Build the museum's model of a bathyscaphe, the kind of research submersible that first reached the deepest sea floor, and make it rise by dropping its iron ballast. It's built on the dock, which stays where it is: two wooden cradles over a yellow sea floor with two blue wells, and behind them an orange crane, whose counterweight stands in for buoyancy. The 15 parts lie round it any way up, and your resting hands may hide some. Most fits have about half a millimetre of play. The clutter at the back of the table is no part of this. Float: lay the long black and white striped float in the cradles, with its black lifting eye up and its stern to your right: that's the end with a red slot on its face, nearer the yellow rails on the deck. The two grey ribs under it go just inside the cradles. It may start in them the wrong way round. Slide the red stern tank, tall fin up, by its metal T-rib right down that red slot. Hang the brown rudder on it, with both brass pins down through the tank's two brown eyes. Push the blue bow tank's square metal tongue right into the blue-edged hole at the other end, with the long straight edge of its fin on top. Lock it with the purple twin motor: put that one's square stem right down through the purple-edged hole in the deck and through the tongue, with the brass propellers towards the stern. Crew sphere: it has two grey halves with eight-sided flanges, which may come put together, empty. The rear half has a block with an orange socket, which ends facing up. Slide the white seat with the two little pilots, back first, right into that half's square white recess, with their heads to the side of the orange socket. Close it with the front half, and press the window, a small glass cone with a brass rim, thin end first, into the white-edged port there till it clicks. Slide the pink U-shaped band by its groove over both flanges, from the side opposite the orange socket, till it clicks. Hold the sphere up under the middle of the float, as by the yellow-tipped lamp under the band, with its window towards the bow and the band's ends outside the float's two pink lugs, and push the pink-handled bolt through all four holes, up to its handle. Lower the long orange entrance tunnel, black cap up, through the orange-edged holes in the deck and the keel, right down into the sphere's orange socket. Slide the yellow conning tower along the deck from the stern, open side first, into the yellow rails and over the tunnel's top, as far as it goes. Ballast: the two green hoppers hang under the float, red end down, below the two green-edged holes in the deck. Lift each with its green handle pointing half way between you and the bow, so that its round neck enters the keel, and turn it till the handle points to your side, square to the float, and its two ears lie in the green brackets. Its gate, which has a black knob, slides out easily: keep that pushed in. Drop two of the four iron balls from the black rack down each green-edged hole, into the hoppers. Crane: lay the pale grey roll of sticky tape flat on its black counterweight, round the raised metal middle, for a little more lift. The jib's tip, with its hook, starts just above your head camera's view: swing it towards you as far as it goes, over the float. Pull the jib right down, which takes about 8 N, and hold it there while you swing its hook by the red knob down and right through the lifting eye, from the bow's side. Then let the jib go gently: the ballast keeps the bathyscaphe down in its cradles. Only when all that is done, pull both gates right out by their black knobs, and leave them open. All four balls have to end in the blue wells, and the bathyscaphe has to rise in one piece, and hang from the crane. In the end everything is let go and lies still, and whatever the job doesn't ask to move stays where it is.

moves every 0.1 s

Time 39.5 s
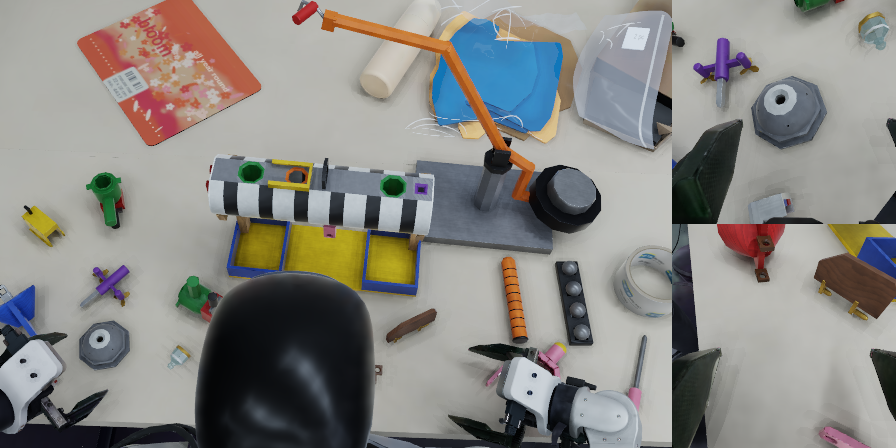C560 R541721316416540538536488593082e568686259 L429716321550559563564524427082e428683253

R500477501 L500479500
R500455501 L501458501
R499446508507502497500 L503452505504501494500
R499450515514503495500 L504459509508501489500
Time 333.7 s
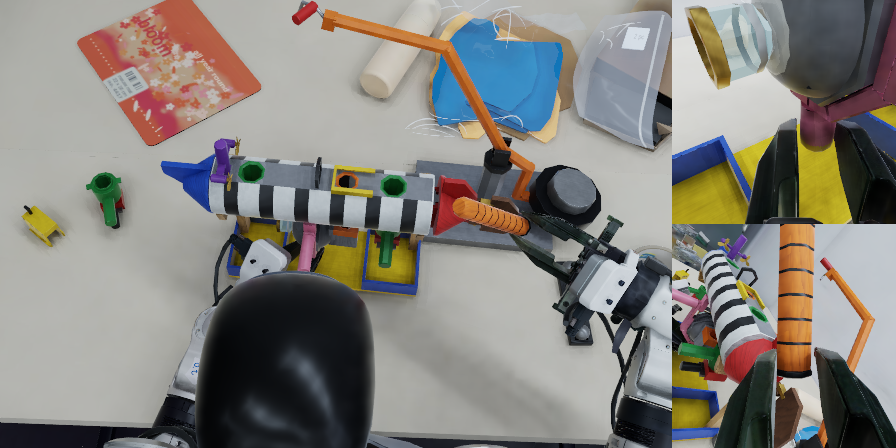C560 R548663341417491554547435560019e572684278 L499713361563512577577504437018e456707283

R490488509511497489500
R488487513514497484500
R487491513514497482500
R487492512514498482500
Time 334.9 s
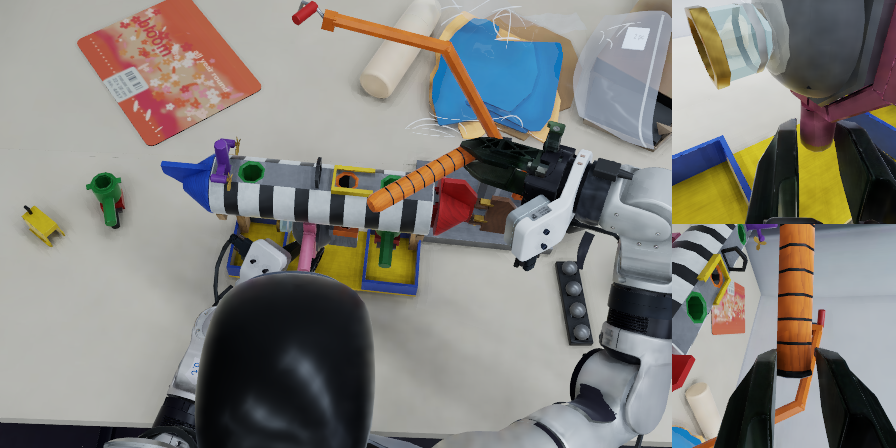C560 R534649353412517545489402515019e571669301 L499713361563512577577504437018e456707283

R487497510514497482500
R486497510514497483500
R487498509514497482500
R487500509513497482500
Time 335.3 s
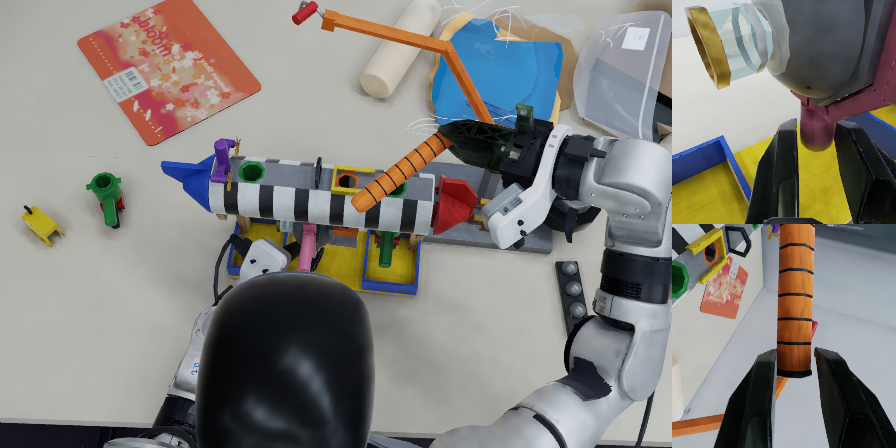C560 R530646356415527545467406495019e569662306 L499713361563512577577504437018e456707283

R486500509513497482500e492481510
R486500509513498483500e493481508
R486501508513498482500
R485500507514497483500
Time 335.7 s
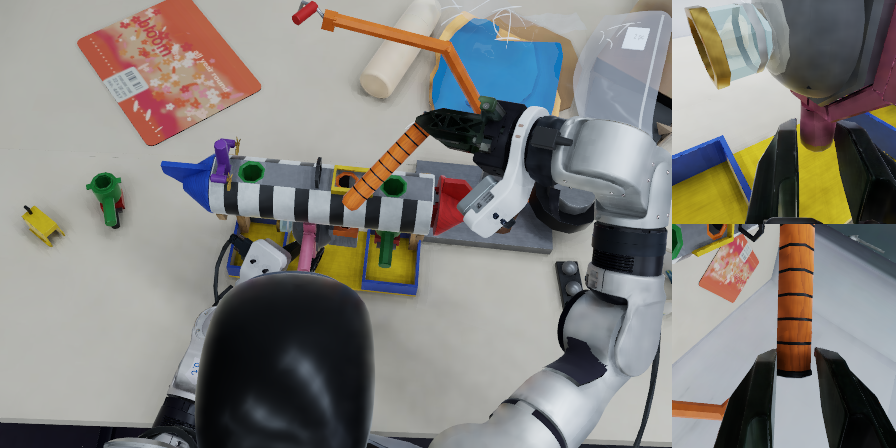C560 R525644359420537548448417478019e566656310 L499713361563512577577504437018e456707283

R485500507514496483500
R486500507514497483500
R486500506514497482500
R486501506514497482500e490487506
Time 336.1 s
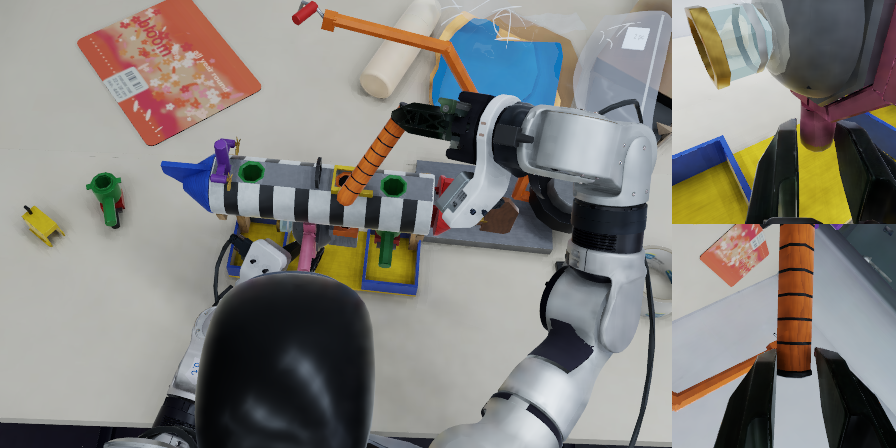C560 R520642361426543552435435461019e561652313 L499713361563512577577504437018e456707283

R486501505514497482500e490488505
R486503505514498482500
R485502504515497482500
R484501503516497482500
